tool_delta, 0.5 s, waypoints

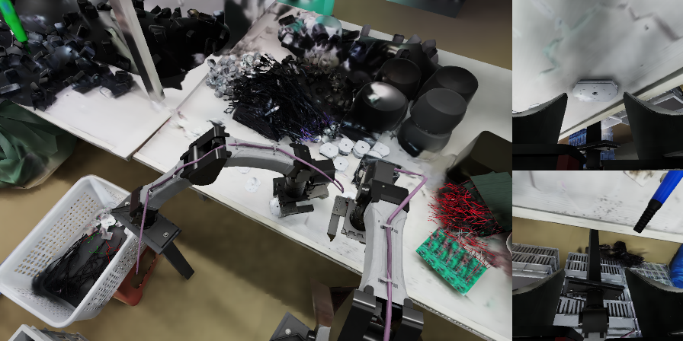R 242 756 253, 4 99 13, 95 0 -32, 86. L 77 888 421, -1 100 0, 17 0 -99, 80. Camera 908, 0 85 53, 100 0 0

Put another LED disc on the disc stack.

R500500500500500500501 L512498457500501488500
